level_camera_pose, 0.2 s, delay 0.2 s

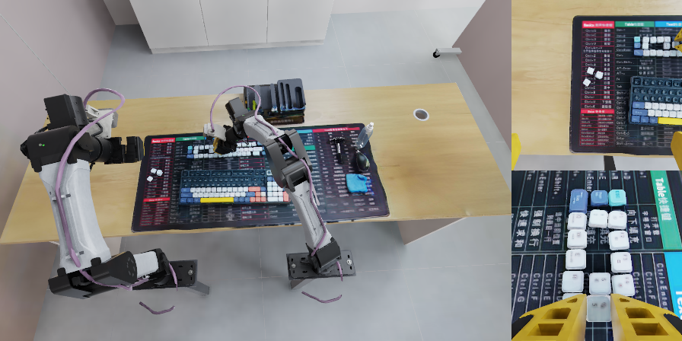R -165 904 561, -71 70 -4, -6 -1 100, 16. L -370 615 373, -6 87 49, 100 2 8, 94. Camera 936, -1 89 45, 100 1 0
R459726390429570496494499600016 L408654343494587549600502508094

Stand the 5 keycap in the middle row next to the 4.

R459727390430571495494500600012
